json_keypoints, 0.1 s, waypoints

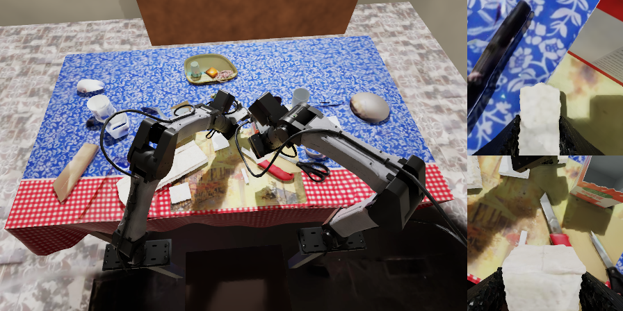R 261 -106 186, 35 18 -92, 42 -91 -1, 58. L 443 -34 16, 31 -41 -86, -83 -56 -3, 30. Camera -150 2 871, 49 -2 -87, -8 -100 -2
{"right": {"points": [219.4, -127.3, 296.3, 245.0, -70.9, 186.3, 277.8, -141.6, 185.3]}, "left": {"points": [406.0, 15.3, 119.0, 422.4, -47.5, 15.0, 463.6, -19.6, 16.6]}}

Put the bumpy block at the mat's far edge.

{"right": {"points": [209.2, -131.2, 300.5, 239.0, -80.5, 190.5, 266.6, -142.6, 190.3]}, "left": {"points": [410.4, 17.0, 113.5, 437.4, -44.5, 13.6, 454.4, -34.0, 13.7]}}
